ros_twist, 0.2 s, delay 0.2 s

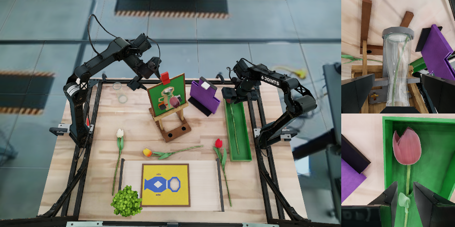R 214 -321 62, -13 21 -97, 5 -98 -21, 19. L 219 93 219, -31 -58 -75, 74 -64 19, 73. Camera -311 7 1040, 42 1 -91, 1 -100 0

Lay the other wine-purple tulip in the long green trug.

right_twist: {linear: {x: -0.050, y: 0.094, z: 0.189}, angular: {x: 0.77, y: -0.87, z: 0.40}}
right_gripper: {position: 0.028}
left_twist: {linear: {x: 0.000, y: 0.000, z: 0.000}, angular: {x: 0.00, y: 0.00, z: 0.00}}
left_gripper: {position: 0.072}
